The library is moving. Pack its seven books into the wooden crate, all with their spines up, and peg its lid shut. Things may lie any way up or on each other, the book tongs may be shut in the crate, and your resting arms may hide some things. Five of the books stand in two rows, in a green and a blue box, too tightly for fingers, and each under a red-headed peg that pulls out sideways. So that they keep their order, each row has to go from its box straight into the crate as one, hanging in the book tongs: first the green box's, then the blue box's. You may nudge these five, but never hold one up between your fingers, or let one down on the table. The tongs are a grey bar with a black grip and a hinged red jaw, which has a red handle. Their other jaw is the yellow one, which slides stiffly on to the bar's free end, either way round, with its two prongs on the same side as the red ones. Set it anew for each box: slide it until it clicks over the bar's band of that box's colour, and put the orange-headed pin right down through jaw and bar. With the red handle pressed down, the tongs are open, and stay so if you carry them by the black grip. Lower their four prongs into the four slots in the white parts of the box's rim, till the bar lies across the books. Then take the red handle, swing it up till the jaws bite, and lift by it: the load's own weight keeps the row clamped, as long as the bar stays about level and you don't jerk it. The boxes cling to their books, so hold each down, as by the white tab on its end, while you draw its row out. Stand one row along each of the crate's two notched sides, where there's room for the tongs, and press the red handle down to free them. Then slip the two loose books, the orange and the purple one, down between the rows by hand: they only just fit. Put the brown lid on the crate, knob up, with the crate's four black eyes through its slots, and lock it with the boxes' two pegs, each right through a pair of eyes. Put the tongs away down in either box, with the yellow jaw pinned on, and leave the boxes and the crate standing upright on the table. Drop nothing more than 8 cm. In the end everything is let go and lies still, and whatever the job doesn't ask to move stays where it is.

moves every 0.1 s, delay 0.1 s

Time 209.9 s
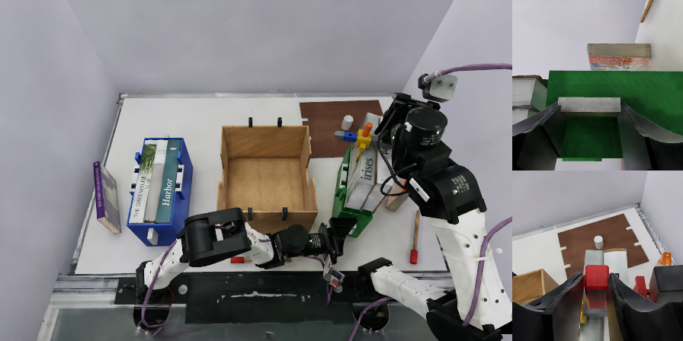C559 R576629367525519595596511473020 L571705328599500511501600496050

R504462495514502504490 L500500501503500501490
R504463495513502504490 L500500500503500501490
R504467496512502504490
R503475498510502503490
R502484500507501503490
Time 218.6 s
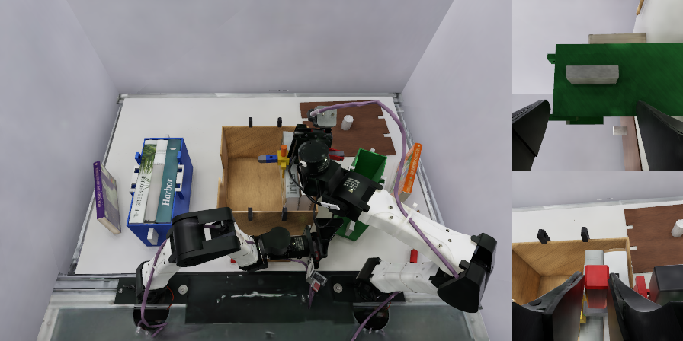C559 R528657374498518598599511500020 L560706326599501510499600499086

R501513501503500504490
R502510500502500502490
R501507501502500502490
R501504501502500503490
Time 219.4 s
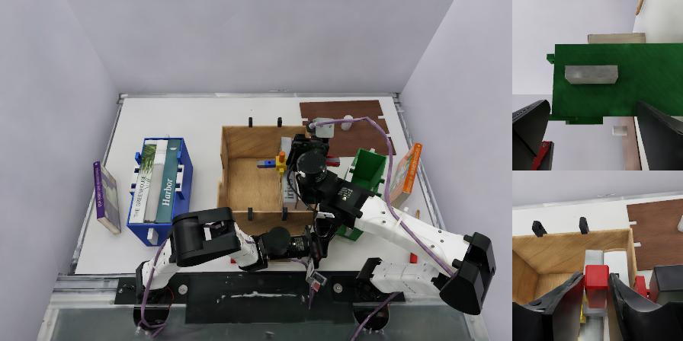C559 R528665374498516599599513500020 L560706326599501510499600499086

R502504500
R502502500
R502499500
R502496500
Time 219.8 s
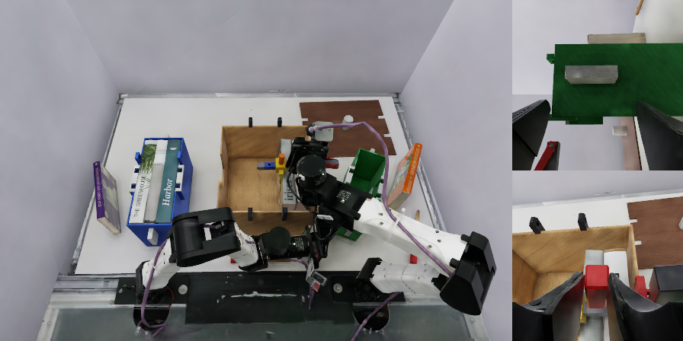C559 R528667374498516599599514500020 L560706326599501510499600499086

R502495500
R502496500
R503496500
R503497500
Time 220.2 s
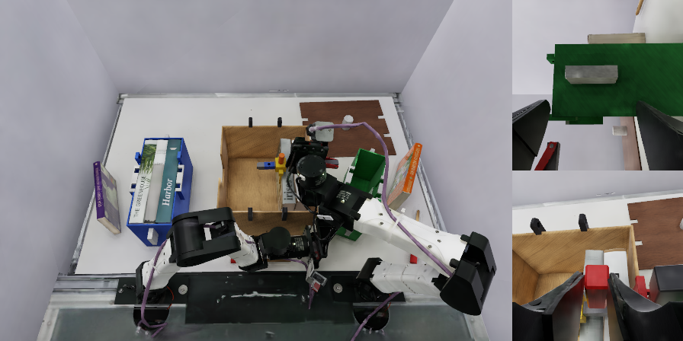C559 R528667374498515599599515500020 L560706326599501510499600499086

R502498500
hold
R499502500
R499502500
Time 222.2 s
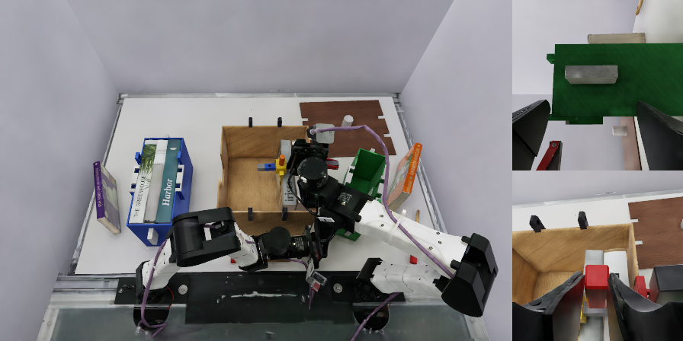C559 R528669374497516599599514501020 L560706326599501510499600499086

R507502501
R507503500
R506505500500501501490
R505504499
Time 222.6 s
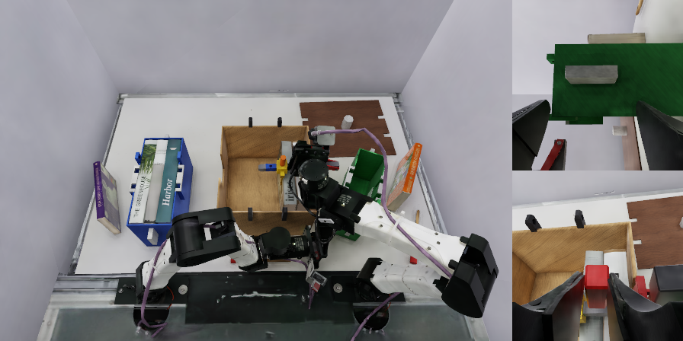C559 R529670374497514599599515500020 L560706326599501510499600499086

R505503499
R504504499
R504504499
R504503499
R504503499
R504503499
R504504499
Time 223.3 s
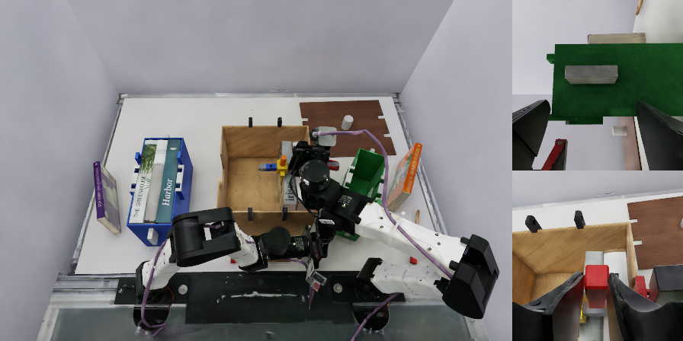C559 R529670374497514599599516500020 L560706326599501510499600499086

R503503499
R502504500
R501504500
R501504500
R501504499
R501503500
R501503500
R501503500
R501503499
R501503500
R501503500
R501503500
R501503500
R501503499
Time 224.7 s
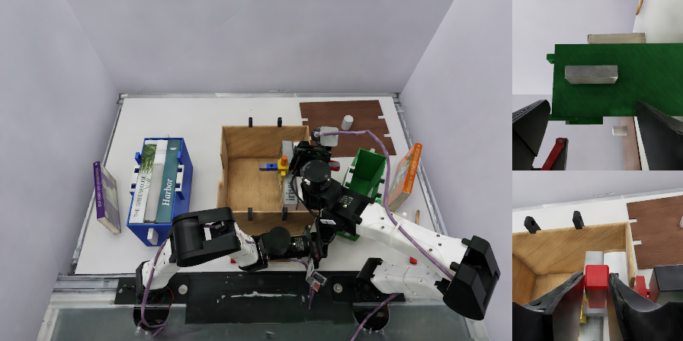C559 R530670374498514599599517500020 L560706326599501510499600499086

R501503499
R500502499
R500502499
R500502500
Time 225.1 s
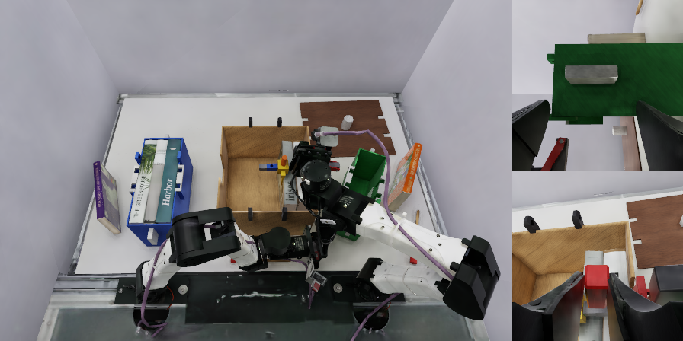C559 R530670374498515599599517500020 L560706326599501510499600499086

hold
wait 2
R497503500501500496490
R494506500501500494490
R494506500501500494490
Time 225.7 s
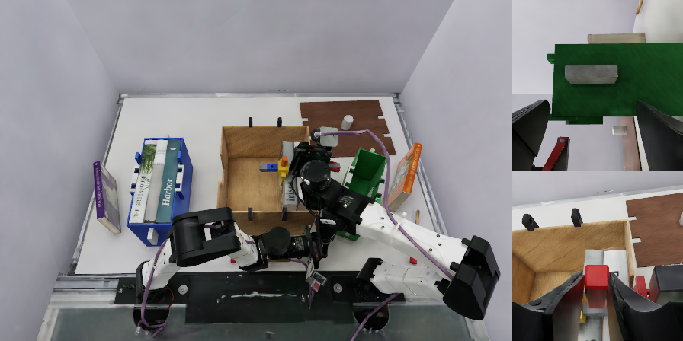C559 R530671374498515599599516500020 L560706326599501510499600499086

R495508501501500492490
R495509501501501492490
R495510501501501492490
R495512501501501491490
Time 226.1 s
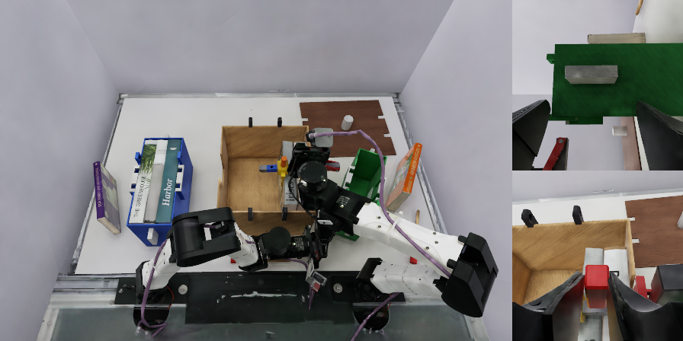C559 R529672374498515599600510501020 L560706326599501510499600499086

R495512501501501491490
R496512501501501492490
R498511501501501494490
R499509501501502496490
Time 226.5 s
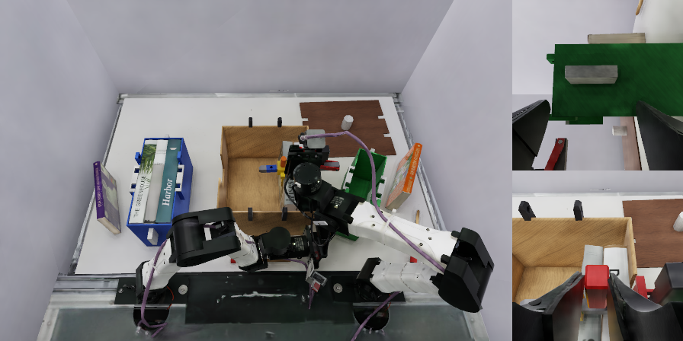C559 R527674374498515599600503501020 L560706326599501510499600499086

R500507501501502497490
R500507501500502497490
R501507501
R501506501
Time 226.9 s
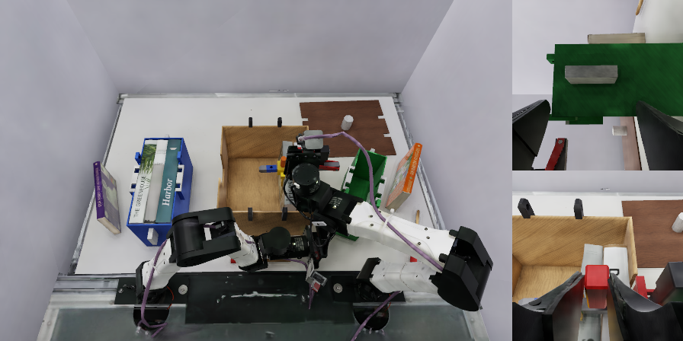C559 R527674374498515599600502501020 L560706326599501510499600499086

R501506501
R501505501
R501503501
hold
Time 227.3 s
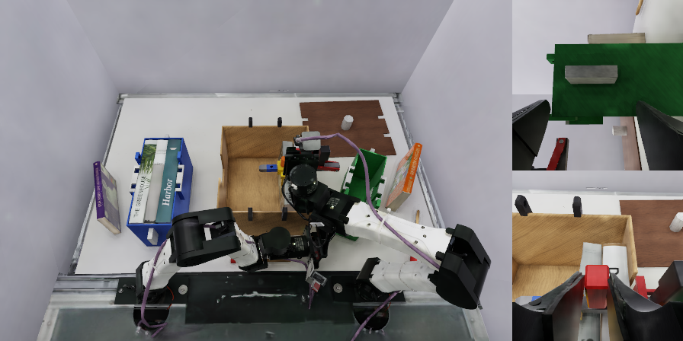C559 R527675374500515599600500500020 L560706326599501510499600499086

hold
hold
R500500500500500501527
R500500500500500501527
R500500500500500501525
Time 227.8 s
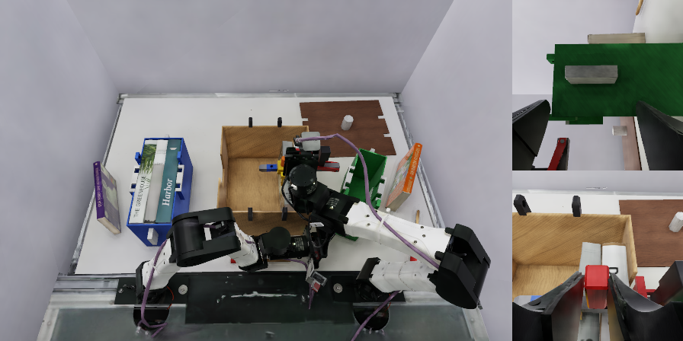C559 R528676374501515599600500499043 L560706326599501510499600499086

R498500500
R497500500
R497500500
R497500500
R497495497 L489491496497499498500
R497490495 L478482492495499497500
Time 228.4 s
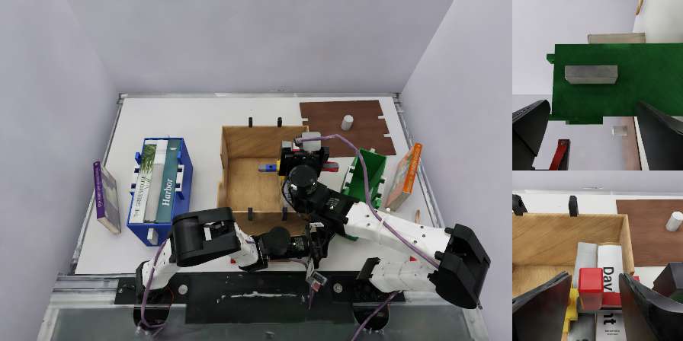C559 R528676374501515599600499499045 L559706326599501510499600498086

R497488494 L474478491494499496500
R498483493 L471460491493498492494
R499476491 L471448489493498489494
R498474492501499503500 L476457489493499491500
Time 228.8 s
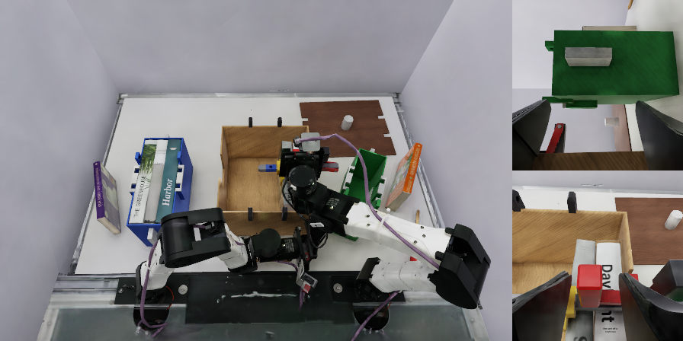C559 R528676373501516599600497500045 L550703324599502512499600492081

R500468490502500504500 L477461489493499492500
R503467489503500503500 L479466491493499494500
R507467490505500504500 L474471491492499495500
R511466492507500504500 L472469490491500496500
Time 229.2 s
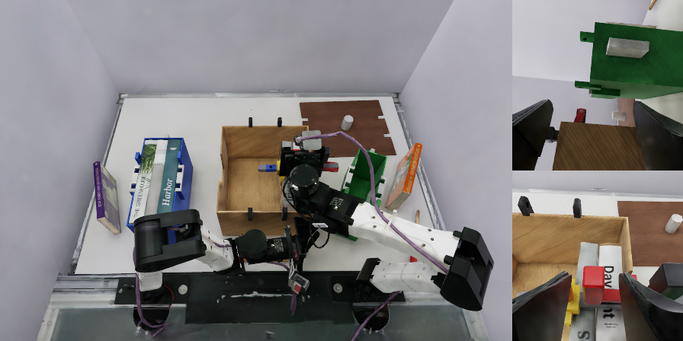C559 R527670371499514599600499501045 L543693321599496513506599487081

R515468495508501504505 L474467492490500496494
R516471497509501504505 L476469494490500497494
R518478498510500503507 L478471495489500498493
R520483498510500502500 L477476496489500499500
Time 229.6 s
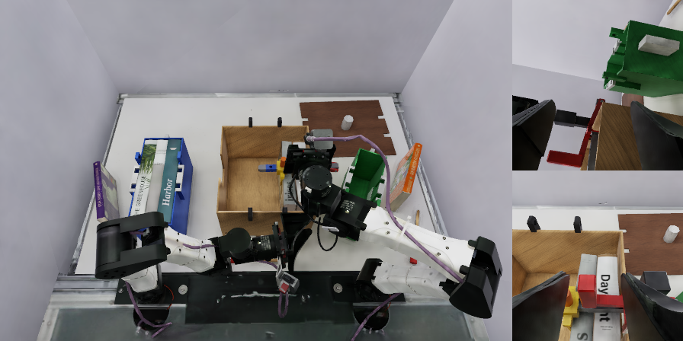C559 R531663370498507600600504501050 L536680320598489514513597481075

R521489499510500501506 L478476500488500500495
R518490500510499501500 L479473505487501500500
R511492500508498500500 L486483506489501501500
R509494500507498500500 L489481512489501502500
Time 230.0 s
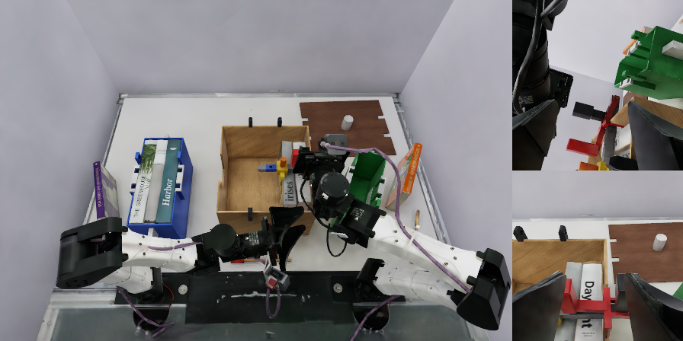C559 R538663370501500600600503499056 L529670320598486516518594472071

R507495499507498500500 L493477515490501502500
R508497499506498500500 L494472516490502501500
R509498499506498499500 L492461518491502498494
R510498499506498499500 L492460519490502498494
